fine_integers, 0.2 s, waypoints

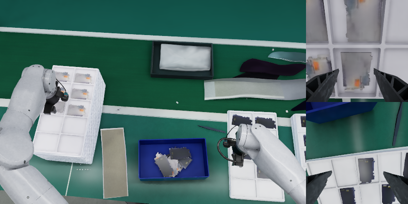R 316 -341 139, 2 -5 -100, 98 -19 3, 82. L 491 432 187, 1 10 -99, -100 7 -1, 57. Camera 74 -14 1277, 37 2 -93, 3 -100 -1
31585,-34119,13908,23839,19644,-207,8201,49146,43213,18741,-20880,22365,989,5697

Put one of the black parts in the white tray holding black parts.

30627,-27815,13204,25047,17838,-204,8201,47950,42334,20294,-21020,22291,943,5646
